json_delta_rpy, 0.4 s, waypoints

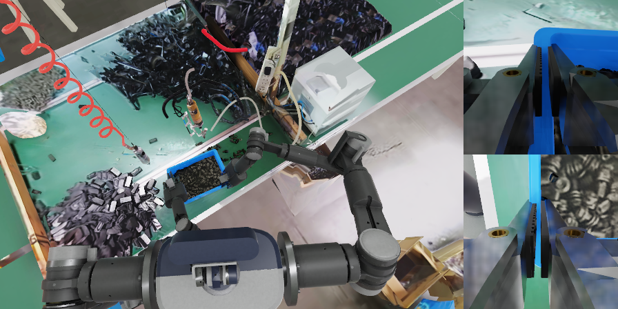R 343 -10 74, -4 35 -94, 93 35 9, 3. L 401 222 72, 75 27 -60, 37 -93 4, 5. Camera 13 -36 1282, 36 -1 -93, -6 -100 -1

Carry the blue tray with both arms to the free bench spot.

{"right": {"position": {"x": 0.0, "y": 0.0, "z": -3.0}, "rotation": {"roll": -0.1, "pitch": 0.1, "yaw": 0.3}, "grip": 0.00}, "left": {"position": {"x": 0.8, "y": 0.0, "z": -1.1}, "rotation": {"roll": 0.3, "pitch": 0.2, "yaw": -0.3}, "grip": 0.00}}
